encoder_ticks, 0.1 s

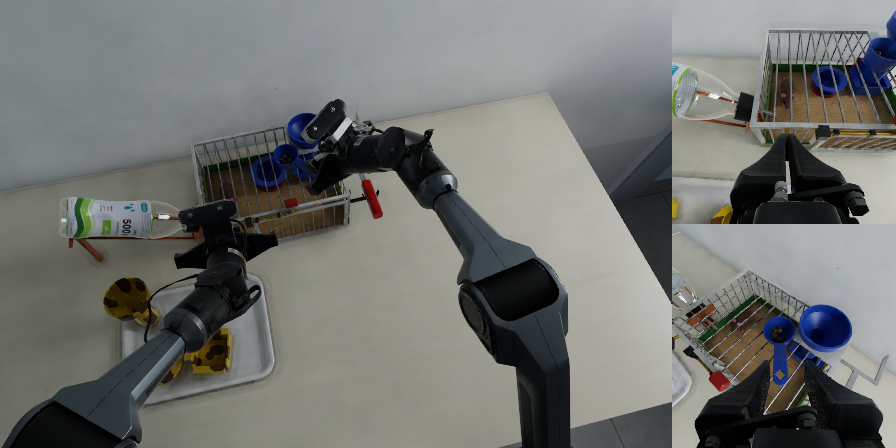R joints 10 130 -109 36 39 -52, 569 -115 165, 55 48 -68, 66 -75 1, 38. L joints -37 123 -82 61 32 -88, 480 66 114, 75 4 -66, 5 -100 -1, 5. Camera 68 -40 864, 46 -10 -88, -21 -98 0
2167,3525,808,2462,2496,1454,38,1632,3442,1110,2748,2410,1044,5

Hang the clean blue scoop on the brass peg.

2166,3517,818,2462,2520,1446,39,1633,3441,1114,2759,2384,1041,0
